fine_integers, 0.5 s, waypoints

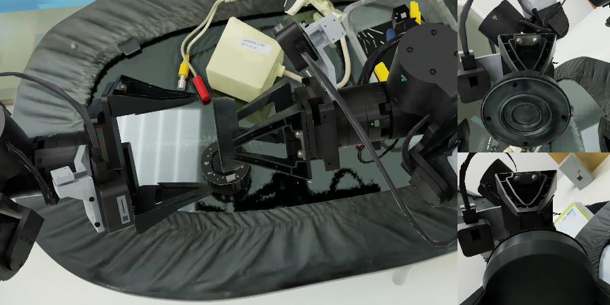R 232 13 161, -8 100 -1, 69 5 -72, 63. L 224 58 164, 4 -100 -1, -71 -3 -70, 93. Camera -2 0 700, 37 4 -93, -7 -100 -7
23220,1333,16141,-14664,-6569,-5346,6250,22359,5803,16431,7811,-17565,17802,9274

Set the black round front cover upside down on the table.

23318,1357,16135,-14684,-6578,-5360,5906,23246,2882,16406,8086,-17551,18024,9048
